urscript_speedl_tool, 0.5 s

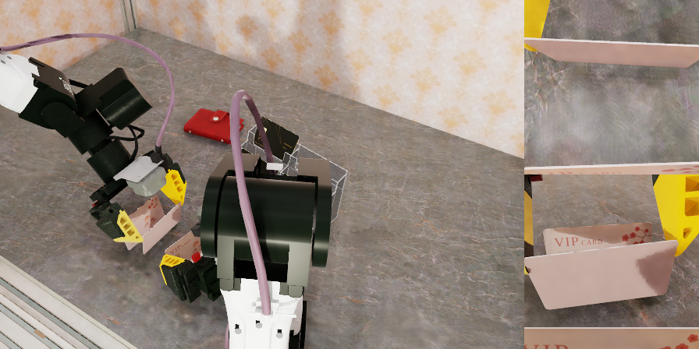R -100 596 494, -72 21 66, 68 1 74, 85. L -160 587 540, 58 73 -37, -58 4 -81, 84. Camera 652, 0 68 74, 100 0 0

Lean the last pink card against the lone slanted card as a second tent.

speedl(in_tool([0.014, 0.003, 0.050, 0.12, 0.06, -0.11]), a=5) # right
rq_move(31) # right
speedl(in_tool([0.002, -0.006, 0.007, -0.02, -0.04, 0.00]), a=5) # left
rq_move(31) # left
